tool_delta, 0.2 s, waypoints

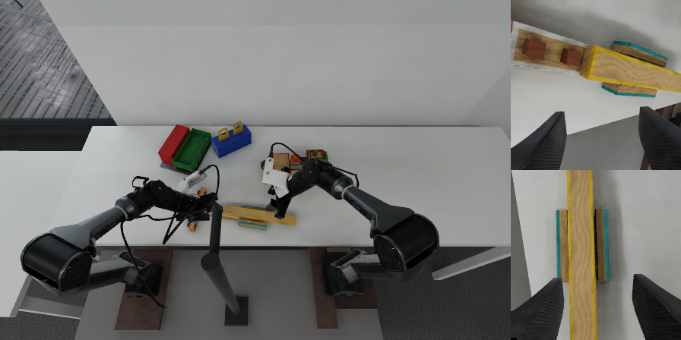R 53 756 379, -47 88 8, 16 0 99, 51. L -134 792 348, 60 79 11, 77 -61 18, 53. Camera 889, 0 84 54, 100 0 0

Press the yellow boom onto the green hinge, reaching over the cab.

R500500500500500500501 L493504502499488475501
